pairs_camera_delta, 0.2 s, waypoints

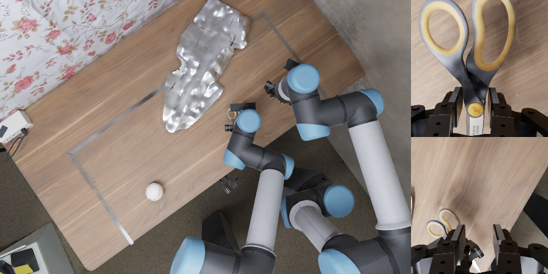R 248 -133 1127, -1 6 100, 89 46 -2, 28. L 139 -34 1341, 0 7 100, 100 -7 1, 24. Camera 1429, 0 -6 -100

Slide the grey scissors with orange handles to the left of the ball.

R: position x=+0 y=+0 z=+0 rotation rx=+0.0 ry=+0.1 rz=+0.0 grip=+1 | L: position x=+0 y=-3 z=-22 rotation rx=+0.4 ry=+0.2 rz=+0.0 grip=-24
